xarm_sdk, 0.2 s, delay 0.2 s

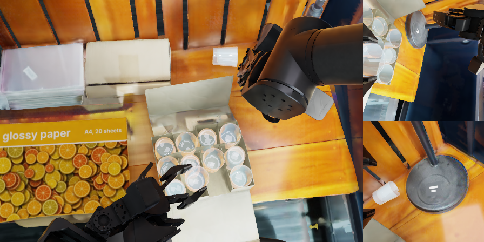R 520 -131 163, 50 -1 -87, -75 51 -43, 58. L 282 0 129, 47 -80 -38, -86 -50 0, 45. Camera 153 24 974, 29 0 -96, 0 -100 0
right.set_servo_cartesian([520.5, -130.6, 162.9, -153.5, 14.3, -117.2])
right.set_gripper_position(470)
left.set_servo_cartesian([281.6, 0.1, 128.9, -179.8, -67.7, -60.0])
left.set_gripper_position(363)

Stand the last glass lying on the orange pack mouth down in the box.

right.set_servo_cartesian([552.3, -134.0, 123.0, -146.2, 14.7, -89.1])
right.set_gripper_position(468)
left.set_servo_cartesian([281.3, -1.9, 129.3, -180.0, -67.9, -60.0])
left.set_gripper_position(261)
